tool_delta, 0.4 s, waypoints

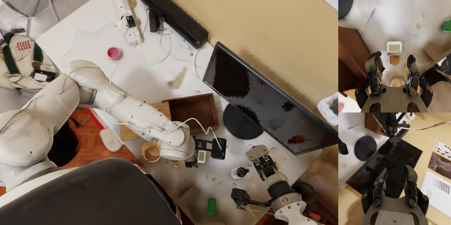R 256 780 99, -28 43 86, -45 -85 28, 43. L 98 979 115, 34 94 -5, -13 -1 -99, 65. Camera 1041, 0 96 27, 100 0 0

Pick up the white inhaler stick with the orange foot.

R501475496504493523501 L501498499500500501499
